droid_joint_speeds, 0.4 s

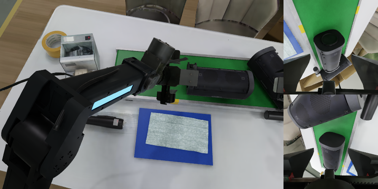R joints -29 134 97 -37 -31 -119, 478 -413 173, 46 34 -82, -87 1 -49, 85. L joints -30 136 94 -8 14 64, 482 -81 171, 41 -53 -75, 87 -2 49, 85. Camera 141 3 760, 41 3 -91, 9 -100 0

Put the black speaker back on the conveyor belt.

done
